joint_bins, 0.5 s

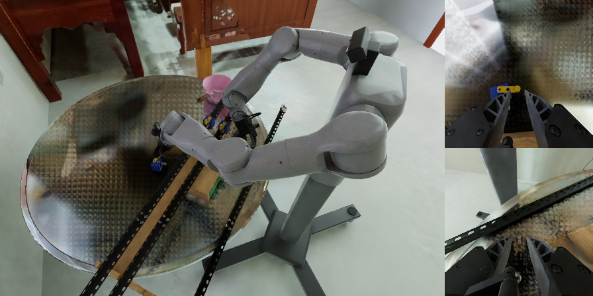R joints -8 -75 -55 -60 38 -43 50, 306 -83 16, -53 31 -79, 50 86 0, 24. L joints 25 -70 -7 -45 -101 37 29, 641 148 77, 50 -3 -87, -4 -100 1, 25. Camera 120 640 940, 26 -56 -78, -91 -42 0

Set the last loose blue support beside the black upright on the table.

128 128 128 128 128 128 128 75 128 117 132 150 134 126 114 80
